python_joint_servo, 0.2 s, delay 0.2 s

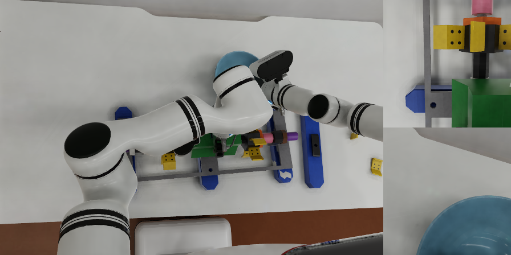R joints 68 105 -17 41 -12 -3 -39, 487 -99 38, 49 27 -83, 50 -87 1, 36. L joints -64 -112 -55 -72 -56 84 22, 306 4 140, 1 -14 -99, 100 6 1, 57. Camera 153 197 892, 23 -17 -96, -5 -98 17
right.servo_j([1.189, 1.834, -0.305, 0.707, -0.217, -0.052, -0.686])
right.gripper.move(0.036)
left.servo_j([-1.112, -1.954, -0.958, -1.255, -0.981, 1.467, 0.377])
left.gripper.move(0.057)

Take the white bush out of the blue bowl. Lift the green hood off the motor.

right.servo_j([1.184, 1.839, -0.302, 0.704, -0.220, -0.054, -0.689])
right.gripper.move(0.000)
left.servo_j([-1.114, -1.954, -0.959, -1.248, -0.985, 1.467, 0.379])
left.gripper.move(0.016)
